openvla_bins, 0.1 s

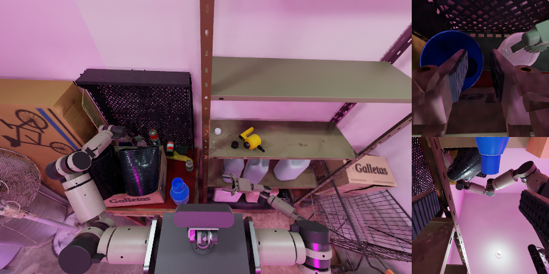R 100 278 997, -95 -20 -23, -1 78 -63, 75. L -547 30 1159, -5 20 98, 100 2 5, 23. Camera 1147, 3 -62 -78

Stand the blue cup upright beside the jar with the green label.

128 128 128 128 128 128 254 129 134 135 128 128 128 74
